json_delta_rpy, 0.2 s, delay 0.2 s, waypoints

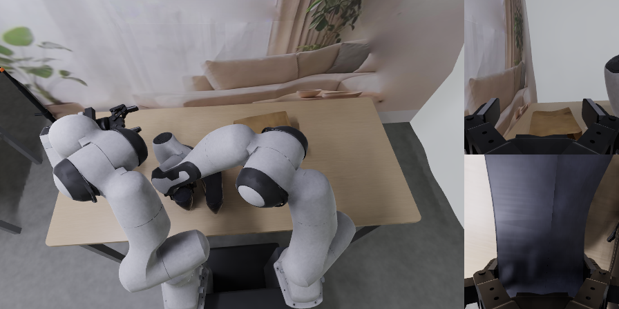R 304 223 68, -25 -5 -97, 25 -97 -2, 71. L 508 346 345, 16 -98 12, -98 -17 -10, 85. Camera -147 36 1157, 50 -3 -86, -8 -100 -1

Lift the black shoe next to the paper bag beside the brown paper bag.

{"right": {"position": {"x": 0.2, "y": 2.0, "z": 8.0}, "rotation": {"roll": 0.5, "pitch": 0.2, "yaw": -0.1}, "grip": 0.37}, "left": {"position": {"x": 0.2, "y": 0.5, "z": 0.7}, "rotation": {"roll": 0.2, "pitch": -0.1, "yaw": -0.1}}}
